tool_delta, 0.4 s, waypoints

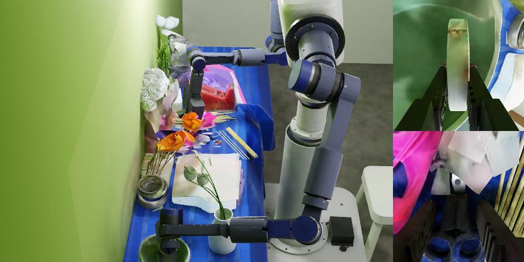R -26 1538 1982, -12 99 -4, -24 1 97, 29. L -96 1463 1292, -10 77 63, -10 -63 77, 12. Camera 1552, 0 62 79, 100 0 0

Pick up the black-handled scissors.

R501500503500501500492 L501495509499500500516
